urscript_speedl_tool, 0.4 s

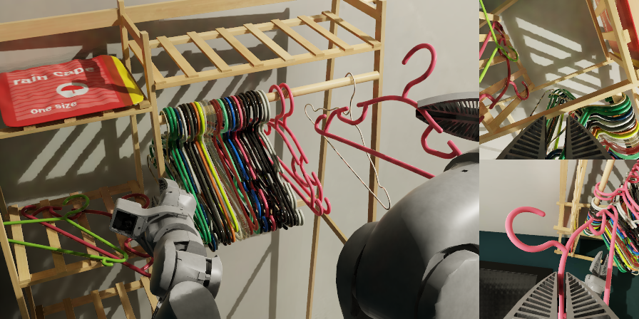R 296 446 841, -98 -3 21, -1 100 9, 8. L -146 647 897, -21 27 94, 32 -89 33, 27. Camera 824, 0 54 84, 100 0 0

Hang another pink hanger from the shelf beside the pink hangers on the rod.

speedl(in_tool([0.000, 0.000, 0.000, 0.00, 0.00, 0.00]), a=5) # right
rq_move(255) # right
speedl(in_tool([0.234, -0.311, 0.191, 0.80, 0.29, 0.23]), a=5) # left
rq_move(195) # left
